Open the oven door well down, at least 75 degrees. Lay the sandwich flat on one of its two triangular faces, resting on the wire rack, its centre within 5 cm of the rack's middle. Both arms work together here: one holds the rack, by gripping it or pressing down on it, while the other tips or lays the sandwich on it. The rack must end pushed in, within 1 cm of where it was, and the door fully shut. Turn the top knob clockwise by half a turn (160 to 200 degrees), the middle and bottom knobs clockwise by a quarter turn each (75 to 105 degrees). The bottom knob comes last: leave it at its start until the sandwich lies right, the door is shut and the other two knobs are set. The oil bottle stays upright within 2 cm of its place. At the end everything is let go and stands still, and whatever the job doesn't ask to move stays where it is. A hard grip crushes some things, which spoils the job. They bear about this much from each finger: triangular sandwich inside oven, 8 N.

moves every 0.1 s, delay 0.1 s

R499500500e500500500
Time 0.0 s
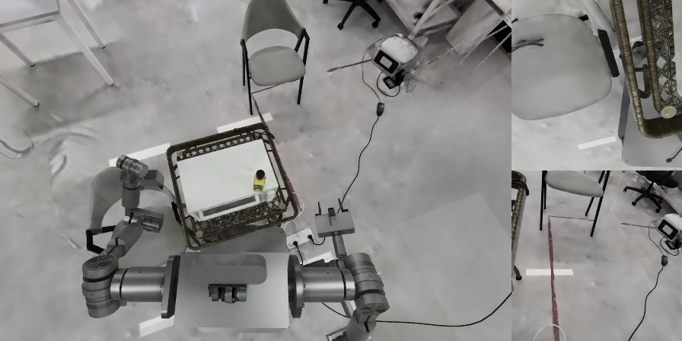C569 R589783319502538593595470511082e597758189 L384781336499600498600501502082e380755296

R496499503501500503500e501502503
R491498505501500506500e502503505
R487496506501500508500e503504507
R482495507501499511500e504505509
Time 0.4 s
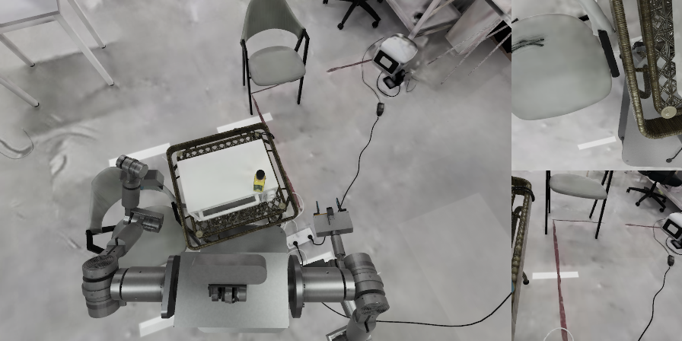C569 R586782320499537593596476510082e597759190 L384781336499600498600501502082e380754296

R478495508501499513500e504506511
R474494509501499515500e505507513
R470493509501499517500e506508514
R468492509500499518500e506508516
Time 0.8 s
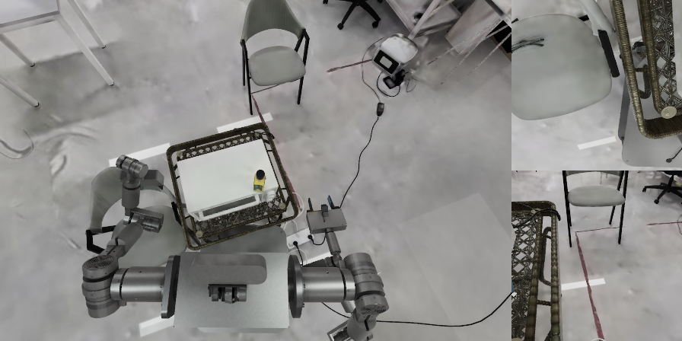C569 R575780323490535593599497511082e599762194 L384781336499600498600501502082e380754296

R465492507499498519500e506508517
R463491506499497521500e507508518
R462491505498497522500e507508519
R460492503496497522500e507508521
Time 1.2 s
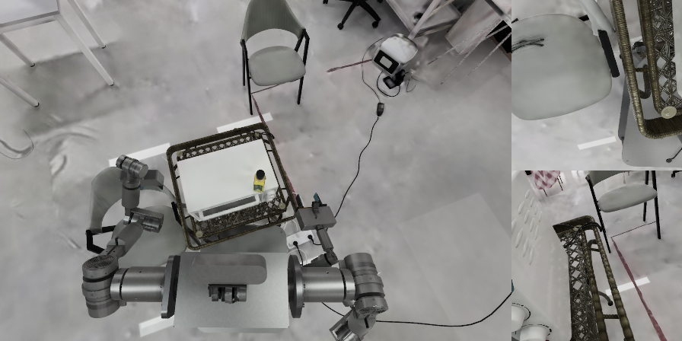C569 R560777326477532592595528514082e602765201 L384781336499600498600501502082e380754296

R459493500495497522500e507507522
R460493498494497522500e507506522
R460494495493496521500e507506522
R461495493492496521500e507505523
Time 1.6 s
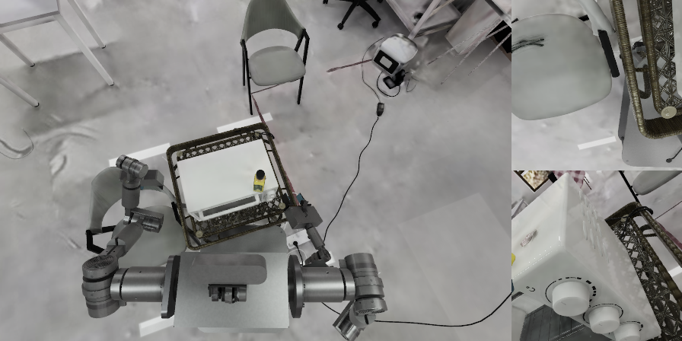C569 R542774325463529588579560514082e604768210 L384781336499600498600501502082e380754296

R463497491490496520500e507505523
R465498490489496519500e507504523
R466499488489497518500e507503522
R469501486488497517500e506502521
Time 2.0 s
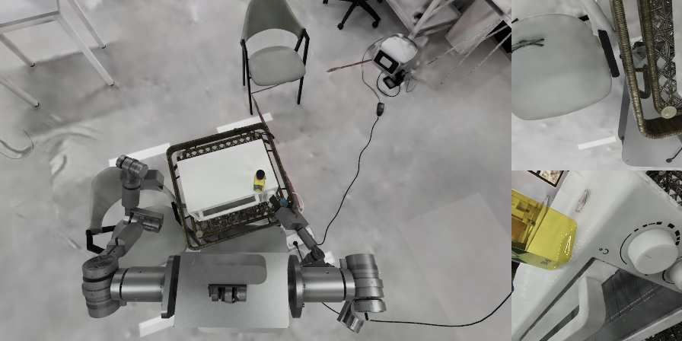C569 R526773320449529581556583506082e607769219 L384781336499600498600501502082e380754296

R472503485488497516500e507501520
R475505485488497514500e506501520
R477506485488497512500e505501520
R480507485487498511500e505500519
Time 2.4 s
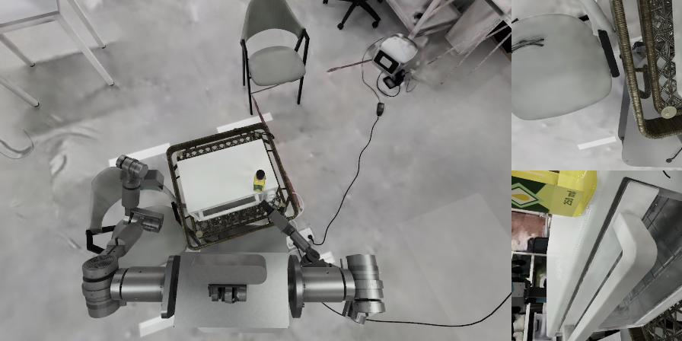C569 R513774313439530573535593491082e610770227 L384781336499600498600501502082e380754296

R483507485488498510500e505500517
R485508486489499509500e505499515
R488509487489500507500e504499514
R491508489490499506500e503499513
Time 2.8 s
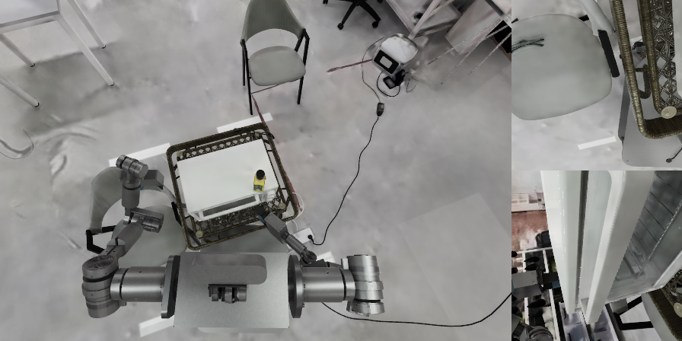C569 R506778306432533566521594474082e612770233 L384781336499600498600501502082e380754296

R493507490491499505500e504499511
R495506492493500504500e503499510
R496505494495500503500e502499508
R497504497496500502500e501499505
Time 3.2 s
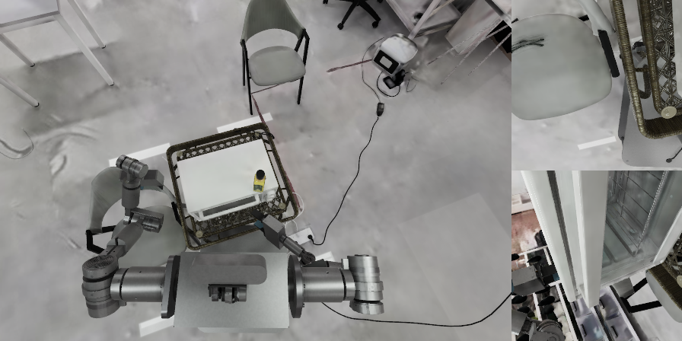C569 R503781301429536560514591462082e613769237 L384781336499600498600501502082e380754296

R499502499e500500503
Re501500502
hold
R501500502
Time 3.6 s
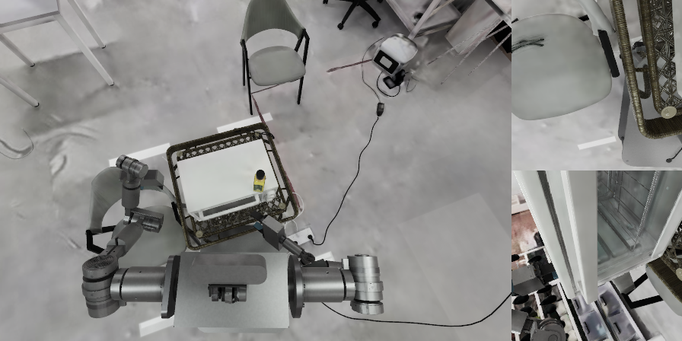C569 R502782300428537559513590459082e613769239 L384781336499600498600501502082e380755295

R501500502
R501500502
hold
R496502505498500500495 L499505502502500502500
R492504509496500499495 L498510504504499504500
R490502510496500499494 L498511503504499504500
R490501509497500499494 L499511502504500503500
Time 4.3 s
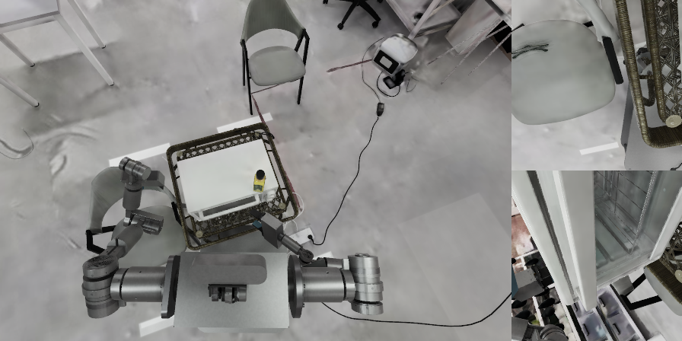C569 R500783303429540558514588455077e611770243 L384783337496600502600504503082e380756294

R490502510497500498494 L499511503504499503500
R490502509496500499494 L498510503504499504500
R490501509496500499494 L498510503504500504500
R491503510496500499494 L498511503505499504500
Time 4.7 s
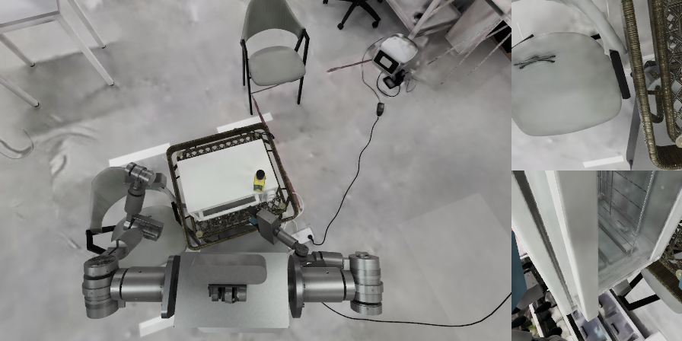C569 R496785307430545556515585450069e606771251 L383788339490599508599509505082e379760290

R490502510497500499494 L498511503505499504500
R491502510497500498494 L499512502505500504500
R490502510496499499494 L498512502505499504500
R490502510496500499494e487500510 L498512502504499504500
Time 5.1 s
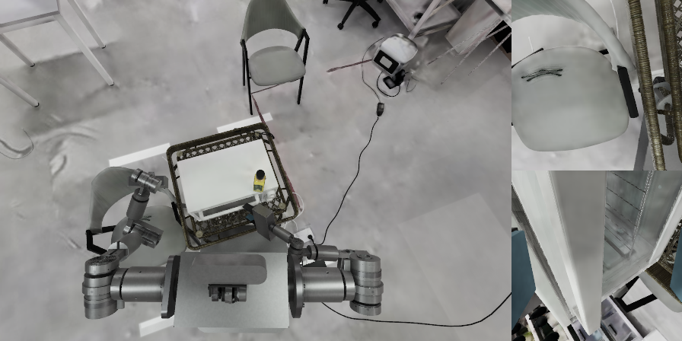C569 R492786310431550552517582445061e601771258 L382792341484597516599515507082e378763285

R491502510496500499494e485501508 L499512501505500504500
R490502509496500499494 L499512501506500505500
R491502510497500499494 L498512501505499505500
R496502500499500500494 L498511501505500504500
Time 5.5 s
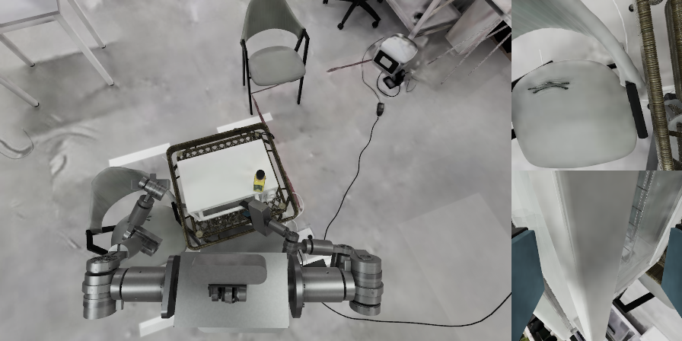C569 R489788314432554549519578440053e596771262 L381797342478594524597521509082e377767279

R502503491501500500494 L499511500506500504500
R503504488500500500494 L499510499505500503500
R504504489500500500494 L500510498506500504500
R504504488501500500494 L499511498508499505500e504511477
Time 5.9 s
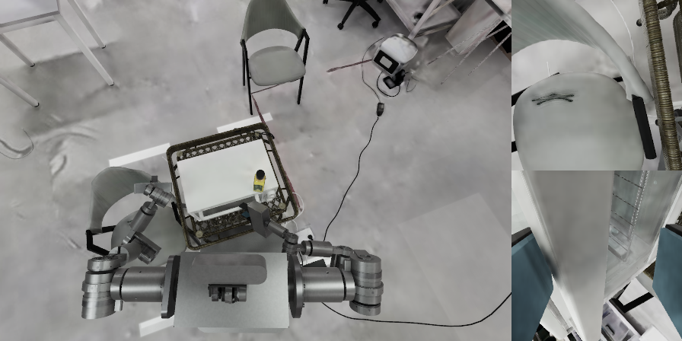C569 R489788312432554550519578441045e596771260 L381802342472591532596525512082e376770272

R503504489501500500494 L500511496506500504500e505509478
R503505489500500500494 L501510495506500504500
R504506488500500500494 L501509495508501505500
R504506489500500500494 L501508494506501504500
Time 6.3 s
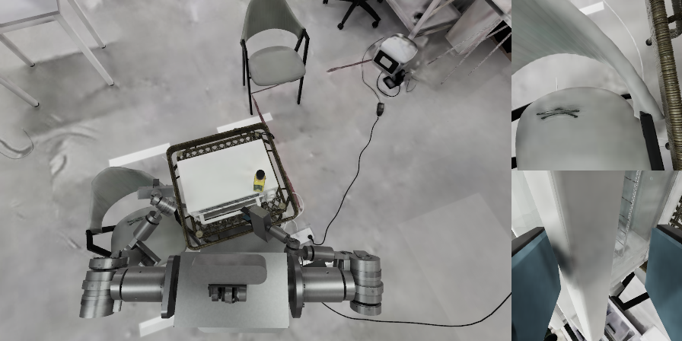C569 R490789308431552551518580442038e598772255 L380805342466584542594530515082e376773263

R504507489500500500494 L502507492506500503500
R504507488501500500494e505502479 L503506491508501503500
R504507489501500500494e504502480 L504506491506501503500
R504508489500500500494 L504504491505501503500
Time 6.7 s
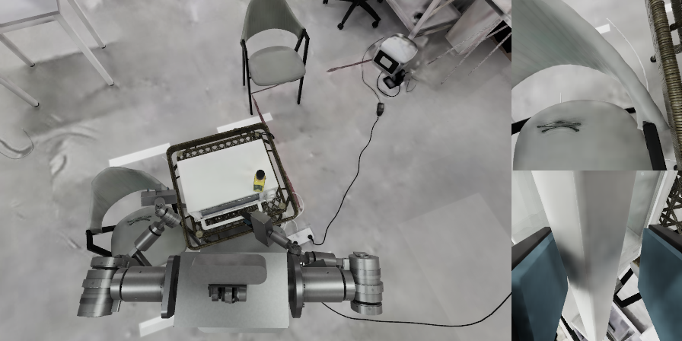C569 R491791303431551551517581443031e600773248 L381808339462577551593533518082e375776254

R504509488 L505502491506501503500
R504508490 L505503490505501502500
R504508490501500500500 L505502490505501501500
R504509489 L505502489505501502500
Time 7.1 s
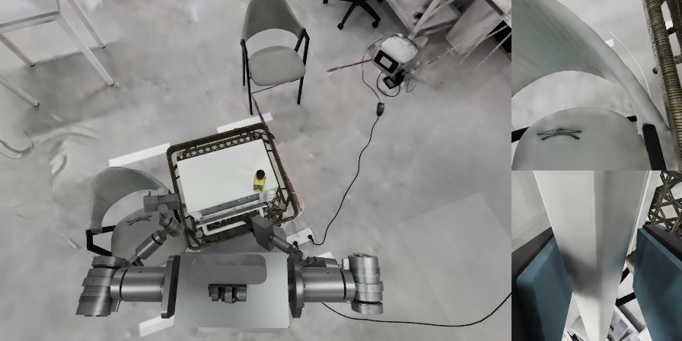C569 R492793299431550551517581444027e601773242 L383809336461571558592535520082e374777246

R504509490 L505502490504501502500
R504508491 L505502491504501501500
R504509490501500500500 L505501490504501501500
R503509491e503499482 L505501491503502501500
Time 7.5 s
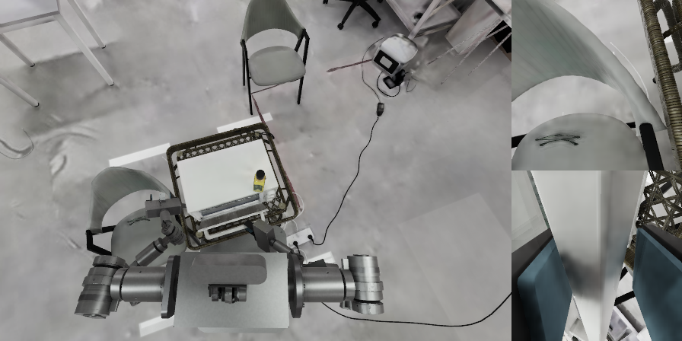C569 R494796294430549552517582445027e603773237 L385809332460566564591535521082e374777240

R504510491 L505501491503502501500
R504510490 L505500490504501501500
R503509491501500500500 L505501490503501500500
R503510491 L505501490503502500500
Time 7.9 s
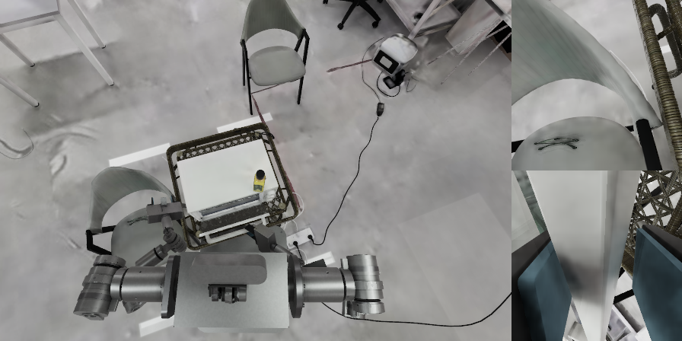C569 R495800291430549552517582446026e605772230 L387809328461561568591535521082e373776234

R504511491 L505500490503502501500
R504510492 L505501491502501501500
R503510492501500500500 L506500492503501500500
R503511492 L506500491503502500500e503498482
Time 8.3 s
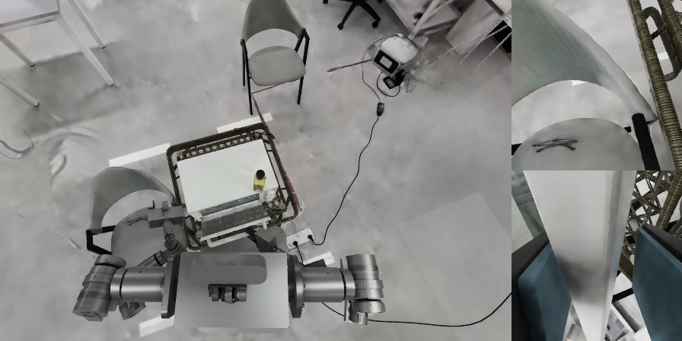C569 R496804287430548553517583447026e606771225 L389809324462558572591535521082e372776229

R503511492 L505501491502502500500e504498483
R503511493501500500500 L505501490502501500500
R503511493 L506500490503501500500
R503511493 L506500492503501500500
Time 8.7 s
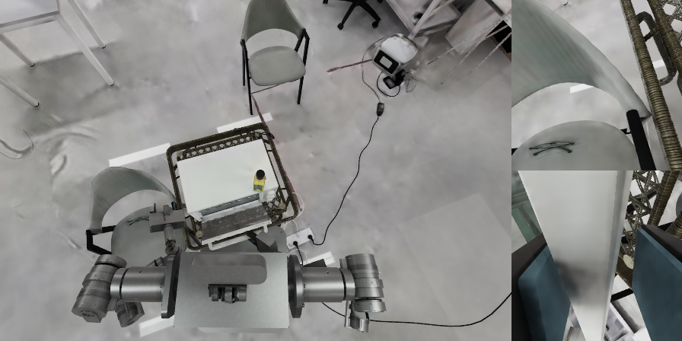C569 R497808284430547554517584448026e606770220 L392808321463555575592534520082e372775223

R502511494 L506501492502502500500
R503512493501500500500 L507500490502502500500
R503511494 L506500491502502500500e504497484
R503512494 L506500492502502500500e504496484
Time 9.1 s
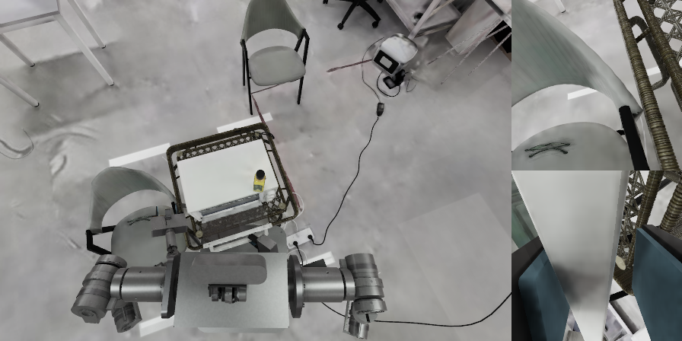C569 R498813281430547554516584449026e605769214 L395808317466552578593533518082e372774219

R502512494501501501500 L506501491503501500500
R502511495 L506501492
R503513495 L506500492502502499500
R502513495 L508499491503503499500
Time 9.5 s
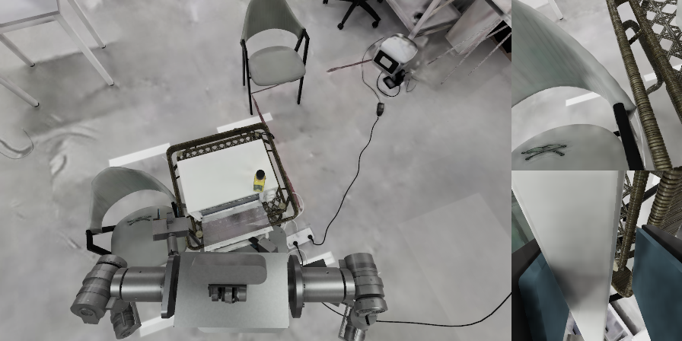C569 R499817279430545555515585449026e603767209 L397808314468549581593532518082e373772214

R502512496501500500500 L506500492e503496487
R502511496 L507501492501502500500e506496486
R502513496 L507500491502502499500
R501512496501499499500 L506500492
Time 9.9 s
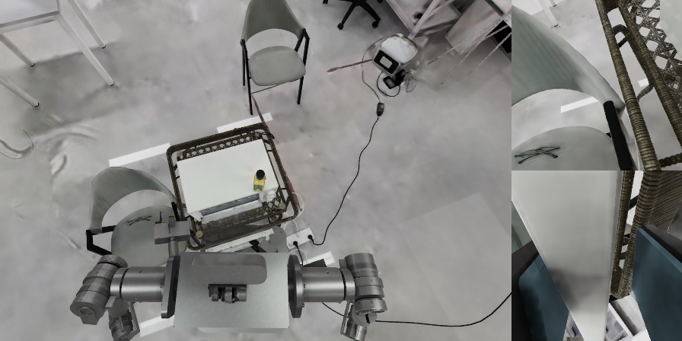C569 R499822277430545556514585450026e605768213 L400808311471547584594531516082e373771210

R501512497 L506500493502502500500
R501513497501500500500 L508500492503503499500
R501511498 L507500493502502499500e503496489
R501512497501499500500 L508500493502502500500e506496488
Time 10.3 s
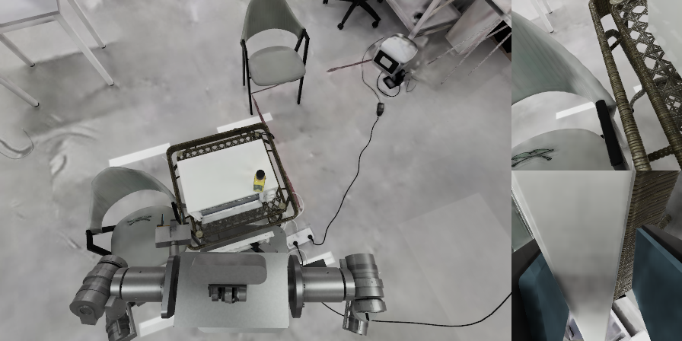C569 R499827276430544556515586451026e606770218 L403808308474544586595529513082e372769207

R501513497 L508500492502502500500
R501512498501500500500 L507500493502502499500
R501512498 L507500494502502499500
R501514499501500500500 L509500493502503499500
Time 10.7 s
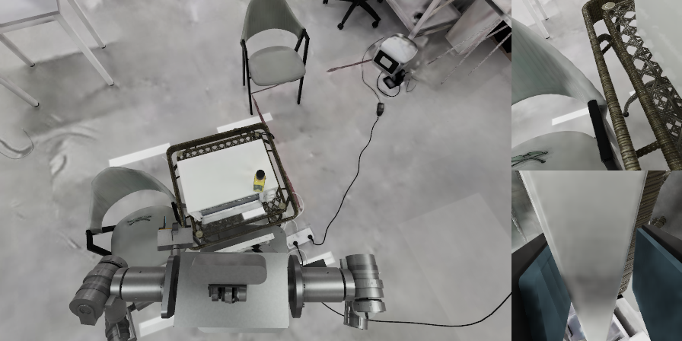C569 R500832275430543557514587452026e605771223 L406808305477541588595528512082e372768204

R500512499 L508500493502503499500
R500512499501499500500 L508500493502502499500e503496490
R500513499 L509499493502502499500e505495489
R500512500501500500500 L507500494501502499500
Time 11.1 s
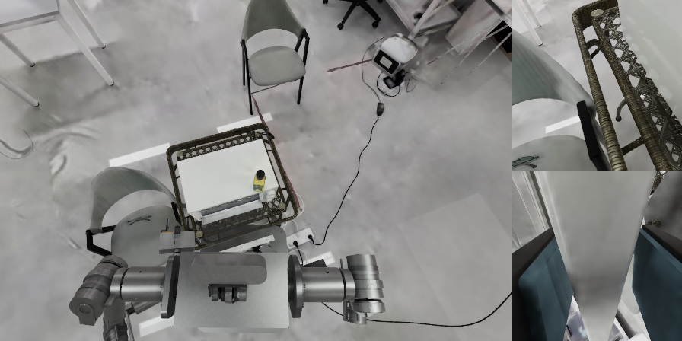C569 R500838274429542557514587453026e604772227 L410808302482539590596526508082e372767202

R500512501 L508500495502503499500
R500513500501500500500 L510499494503503499500
R500511500 L508499494502503499500e501496493
R499512501501499500500 L508499495502503498500e502496492
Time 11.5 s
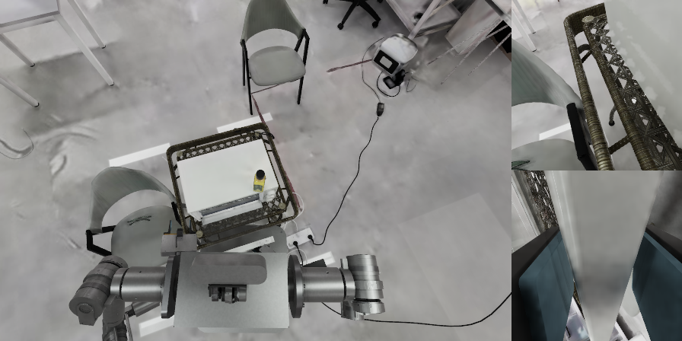C569 R500843274430541558514588454026e601773230 L414807299486536592597524505082e372766201

R499514502 L508500494502503499500
R499512501501500500500 L508500495501503499500
R499511501 L509499496502503498500
R499513502501500500500 L511498496503503498500
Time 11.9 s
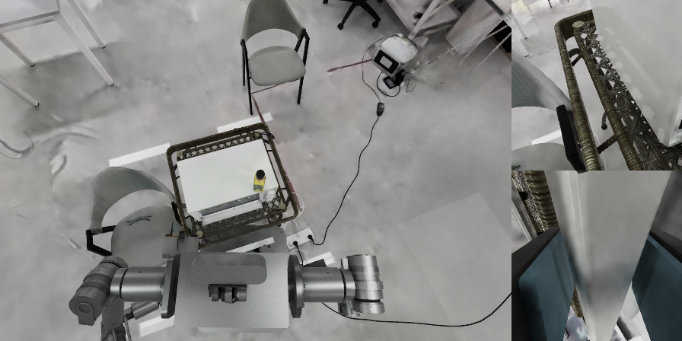C569 R500848275429540558514588455026e597774233 L417807297491534594598522502082e372765199

R499511502 L510499496502503499500
R503503497 L510499497502504498500
R508497493 L510499497502504498500e500497496
R511495492 L511499497503504498500e502497495
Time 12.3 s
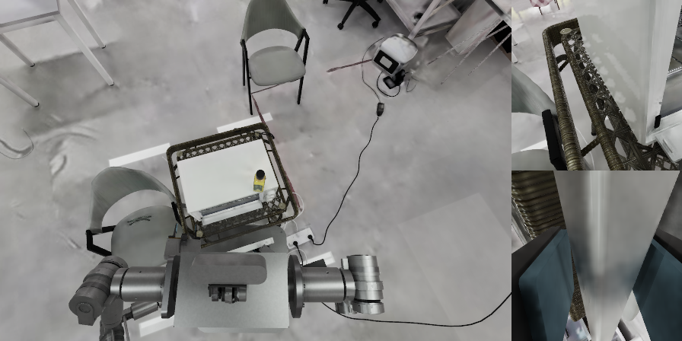C569 R501850274429540558514589456026e594775234 L422806296497531595598519497082e370765200

R511495492 L510499496503504498500
R507497495 L507499498501503499500
R507497495 L507499499501503499500
R509495493 L511498498503504498500
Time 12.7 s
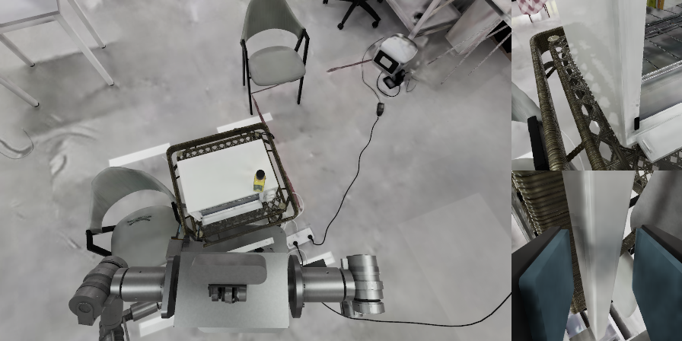C569 R504849271429540558514589456026e599774232 L425806294502528596598517493082e370764199

R511495491 L512498498503504497500
R509497493 L509498499502504498500e501499498
R508494495 L509498499502504498500e501499497
R507491494 L510498499502504498500
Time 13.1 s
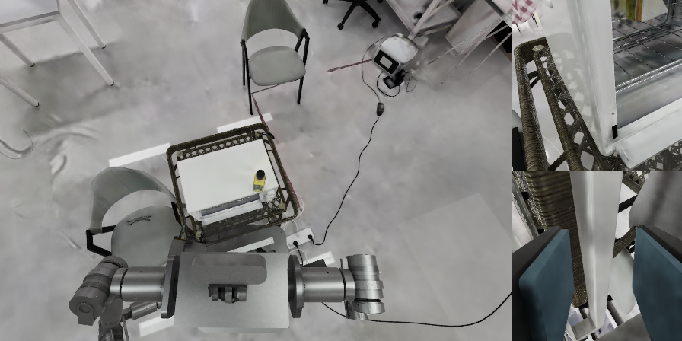C569 R508846268429540558514589456026e603772229 L430805294510524597598514487082e369765200

R508490494 L512498500502505498500
R505494496 L507499500502502498500
R503493498 L507498500502503498500
R501489499 L510498500502505498500
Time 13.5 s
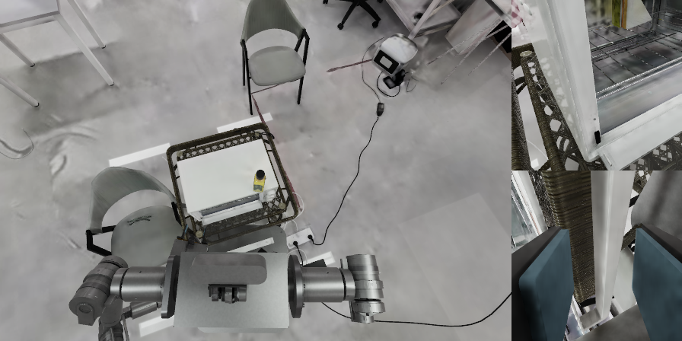C569 R510843267429540558514589456026e608771227 L434805293515521597598511482082e369765201

R502487499 L511497500503505498500e500501501
R501490499 L509498500502503498500e502500498
R501490499 L508498501501503498500
R501487499 L511497501502505497500
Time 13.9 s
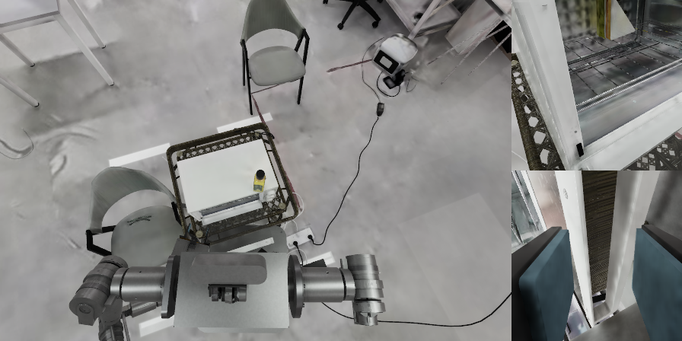C569 R510838266429540558514589456026e611769225 L438803293522517596597509477082e368766203

R501487499 L511497501503505497500
R501489499 L510498501502505498500
R501491499 L509498501502504498500e500500501
R501491499 L507497501502503498500e502500499
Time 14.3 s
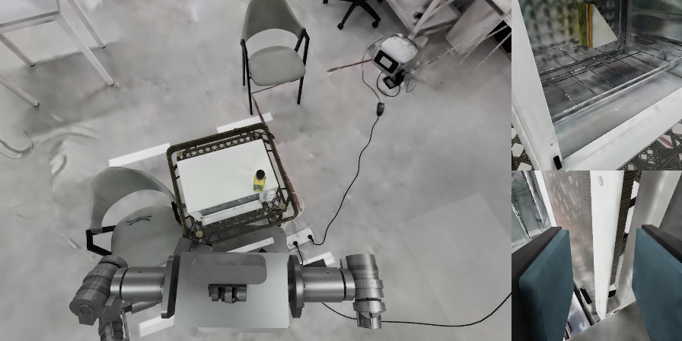C569 R511833266429540558514589456026e614768223 L443802294529513595595506470082e367767206

R501491500 L506498502501503499500
R501492500 L506498501501503499500
R500494499 L505498501501502498500
R500494499 L505498501501502498500
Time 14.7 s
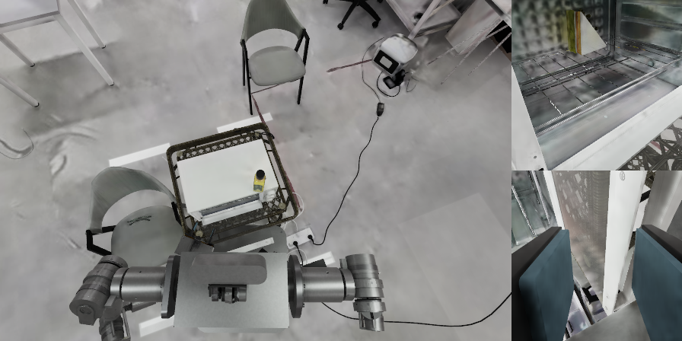C569 R511829266429540558514589456026e615766222 L445802294533511594594504466082e367768207

R501495500 L504499501
R501496500 L504499501501502499500e502499497
R500496500 L504499500e501499497
R500496500 L502499501501502500500
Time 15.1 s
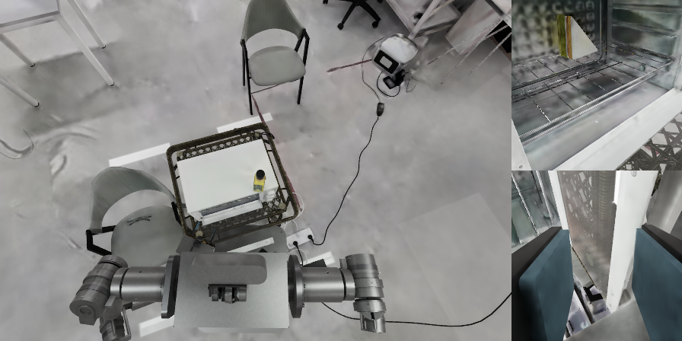C569 R511827266429540558514589456026e616766221 L447801294537509592593503463082e367768208

R500497499 L503498501
R501497499 L503499501501501499500
R500497500 L503499500
R500497500 L503499500500502499500e502499497
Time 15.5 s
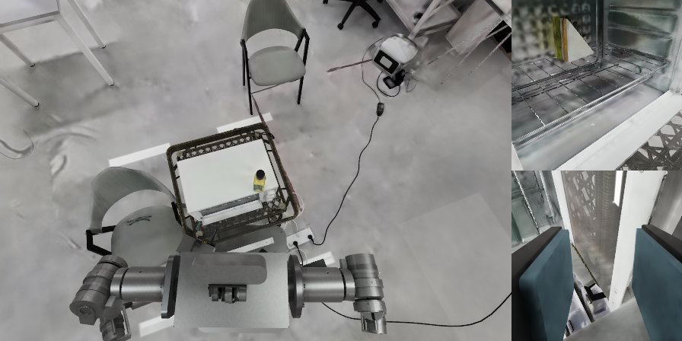C569 R511826265429540558514589456026e617765220 L448801294539508592592503461082e366768209

R500497500 L502499500
R501498500 L500500501
R501498500 L502500501501501500500
R500498500 L502499501
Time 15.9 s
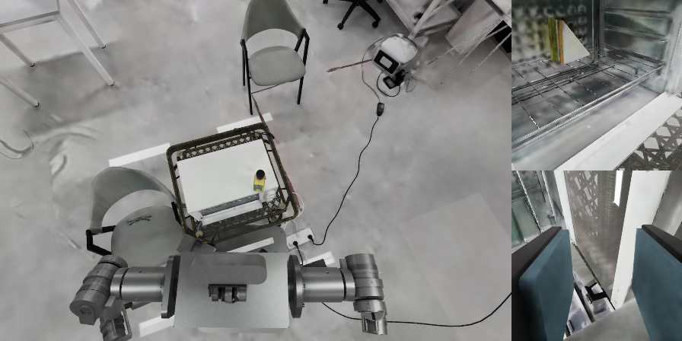C569 R511824265429540558514589456026e617765219 L449800294540508591591502459082e367768208

R500498500 L502499500
R500498500 L502499500500501499500
R500498499 L502499500
R500498500 L502499501501501499500
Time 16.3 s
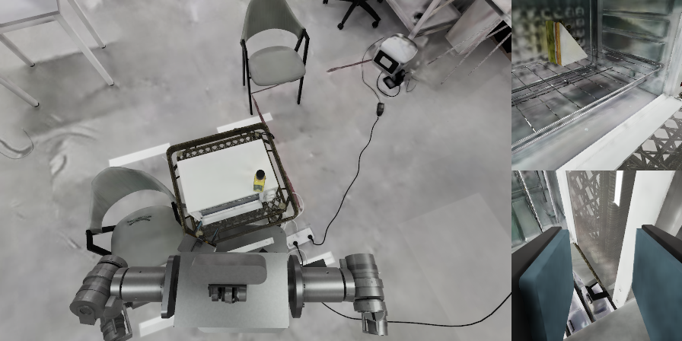C569 R511823265429540558514589456026e618765219 L450800295541507591591501459082e367768209

R500498500 L502499501
R501497500 L502500500
hold
hold
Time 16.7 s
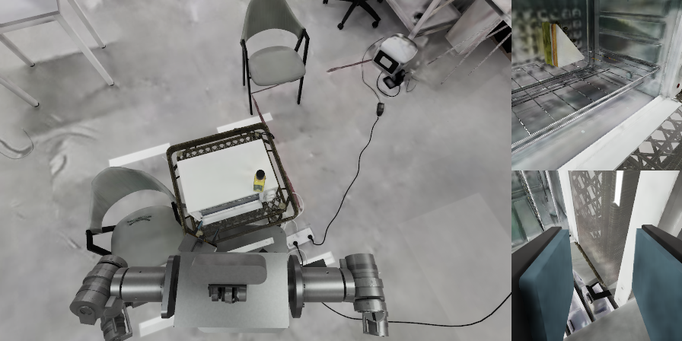C569 R511822265429540558514589456026e618764218 L451800295542506590591501458082e367769210

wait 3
R497501508502501500500e496503504
R491502528504504499500e485510510
R482502553505508498500e471517516
R476500572507512497500e458521523
